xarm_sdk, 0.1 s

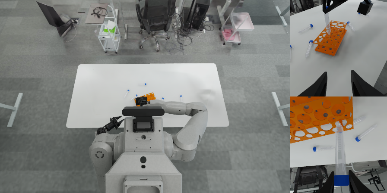R 406 39 191, 53 20 -83, -15 98 14, 20. L 225 198 189, 60 -71 -37, -77 -64 0, 34. Camera 24 -8 1321, 34 0 -94, -1 -100 0
right.set_servo_cartesian([406.3, 39.2, 191.3, 170.6, 33.0, -176.4])
right.set_gripper_position(194)
left.set_servo_cartesian([225.0, 197.7, 188.7, 179.9, -68.5, -50.0])
left.set_gripper_position(324)

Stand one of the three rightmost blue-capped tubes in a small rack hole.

right.set_servo_cartesian([386.7, 54.9, 193.0, 176.6, 38.0, -168.8])
right.set_gripper_position(96)
left.set_servo_cartesian([225.2, 197.8, 188.6, 179.5, -68.5, -49.7])
left.set_gripper_position(336)
